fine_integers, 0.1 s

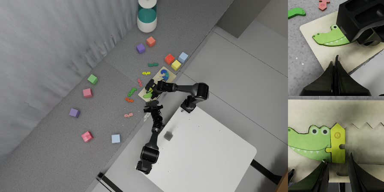R 259 -197 22, 20 -3 -98, -1 -100 2, 29. L 237 -109 17, 63 -45 -63, -61 -79 -5, 0. Camera 80 183 1365, 17 -22 -96, -79 -61 0
25911,-19713,2224,31010,-164,3166,2857,23730,-10854,1717,24888,-8839,12099,0

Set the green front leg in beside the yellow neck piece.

25896,-19401,2228,31025,-168,3170,3510,23741,-10724,1506,25024,-8812,12068,0
